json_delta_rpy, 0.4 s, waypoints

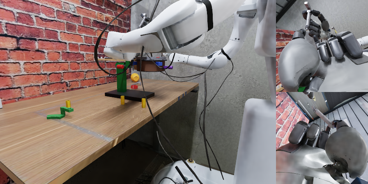R 489 13 457, -18 98 8, -87 -12 -47, 10, tips -59 -152 225, -58 -170 224, -30 -140 134, -6 -137 139, 10 -146 127. L 508 51 369, 9 -47 88, -18 -88 -45, 29, tips -60 151 218, -58 189 218, -28 153 120, -7 157 116, 12 161 110. Camera 28 820 242, 52 -83 -22, -85 -53 0

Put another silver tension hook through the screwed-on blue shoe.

{"right": {"position": {"x": -36.6, "y": -86.3, "z": -92.3}, "rotation": {"roll": -17.2, "pitch": 19.1, "yaw": -12.5}, "grip": 0.00, "index": {"index_x": 0.0, "index_y": 0.1, "index_z": 0.0}, "middle": {"middle_x": 0.0, "middle_y": -0.1, "middle_z": -0.2}}, "left": {"position": {"x": 0.3, "y": 0.3, "z": 0.5}, "rotation": {"roll": 0.0, "pitch": -0.1, "yaw": 0.0}, "grip": 0.33, "thumb": {"thumb_x": 0.1, "thumb_y": 0.2, "thumb_z": -0.1}, "index": {"index_x": 0.1, "index_y": -0.3, "index_z": -0.1}, "middle": {"middle_x": 0.0, "middle_y": 0.1, "middle_z": -0.1}, "ring": {"ring_x": 0.0, "ring_y": -0.1, "ring_z": 0.1}}}
